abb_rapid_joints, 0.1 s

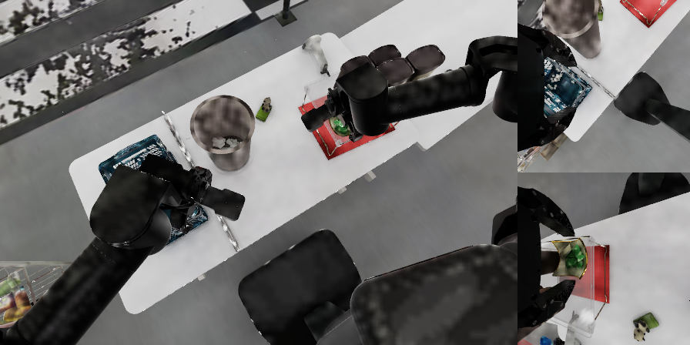R joints 98 -125 -72 -112 1 69 65, 411 -352 150, -3 -27 -96, 99 -13 1, 97. L joints -92 54 -97 -120 -5 14 -83, 399 164 276, 0 1 -100, -61 79 1, 96. Camera 208 104 956, 25 -16 -95, -54 -84 0
T_ROB_R: MoveAbsJ [98.0,-124.9,-72.3,-112.1,0.6,69.4,65.4], vmax, fine, tool0;
T_ROB_R: g_MoveTo 96.6;
T_ROB_L: MoveAbsJ [-91.8,54.4,-97.1,-120.1,-4.7,14.1,-83.2], vmax, fine, tool0;
T_ROB_L: g_MoveTo 96.0;

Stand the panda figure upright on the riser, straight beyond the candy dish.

T_ROB_R: MoveAbsJ [95.6,-124.7,-71.9,-114.0,1.1,70.7,67.7], vmax, fine, tool0;
T_ROB_L: g_MoveTo 96.6;
